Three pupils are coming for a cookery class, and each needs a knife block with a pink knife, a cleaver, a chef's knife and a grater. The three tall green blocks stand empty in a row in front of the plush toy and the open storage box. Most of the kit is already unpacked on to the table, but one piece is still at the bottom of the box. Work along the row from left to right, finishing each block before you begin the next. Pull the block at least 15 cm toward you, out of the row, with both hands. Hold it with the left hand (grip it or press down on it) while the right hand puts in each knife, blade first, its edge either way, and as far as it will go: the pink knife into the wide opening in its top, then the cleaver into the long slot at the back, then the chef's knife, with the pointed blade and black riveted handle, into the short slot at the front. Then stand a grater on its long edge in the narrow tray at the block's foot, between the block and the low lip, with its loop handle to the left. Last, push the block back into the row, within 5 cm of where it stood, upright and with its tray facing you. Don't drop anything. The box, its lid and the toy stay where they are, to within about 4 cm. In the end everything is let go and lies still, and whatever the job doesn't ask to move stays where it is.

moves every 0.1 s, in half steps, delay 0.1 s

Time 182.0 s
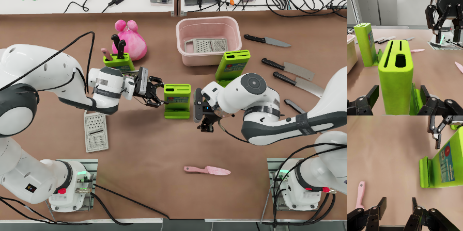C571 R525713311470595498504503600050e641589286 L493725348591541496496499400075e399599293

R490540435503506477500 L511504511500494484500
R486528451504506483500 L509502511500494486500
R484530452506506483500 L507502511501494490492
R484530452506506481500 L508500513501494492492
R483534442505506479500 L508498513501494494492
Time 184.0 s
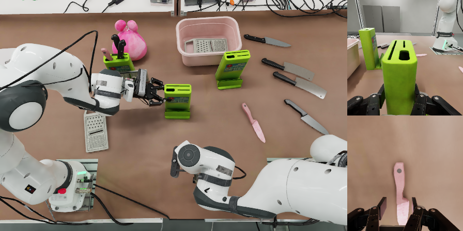C571 R528745266521598497512501599050e598598242 L495725349594535499499500400048e402601296

R477516513502498500500 Le511500493
R476512515
R476510515
R476510515
R476510515
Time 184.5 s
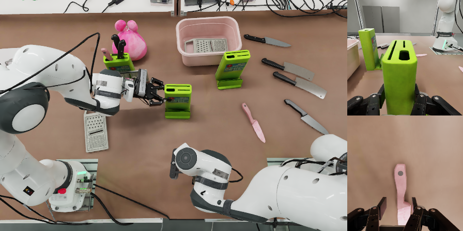C571 R528749265522597497512501599050e595601240 L495725349594534499498501400048e403601295

R476508517
R474504517
R472500520
R472496518
R472494518
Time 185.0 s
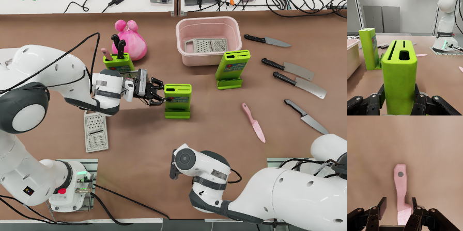C571 R528750265523597497512501599050e594602239 L495725350594534499499500400048e403601295

R474494517
R474494517
R478496517
R484498514
R491500509
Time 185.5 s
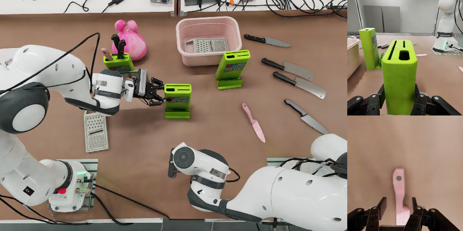C571 R525749267521598497511501599050e593602239 L495725350594535499499500400048e403601295

R496500502
hold
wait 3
R499500494
R497500492
R495502491500498500500
